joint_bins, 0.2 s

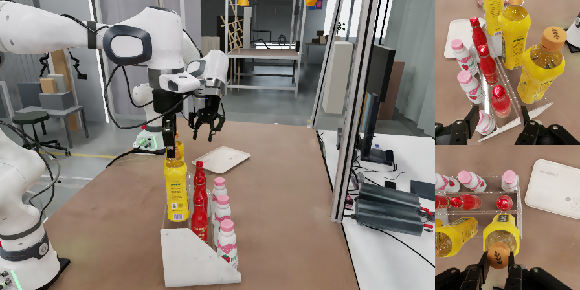R joints 7 -19 6 -117 2 98 -3, 437 -408 436, 0 0 -100, 28 -96 0, 29. L joints -37 20 -14 -95 -33 136 67, 444 -98 353, -7 -61 -79, -99 11 1, 56. Camera 712 -1128 778, -18 90 -39, 98 20 0

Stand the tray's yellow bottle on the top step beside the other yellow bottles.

129 128 127 128 128 128 128 0 128 128 128 128 128 128 128 161
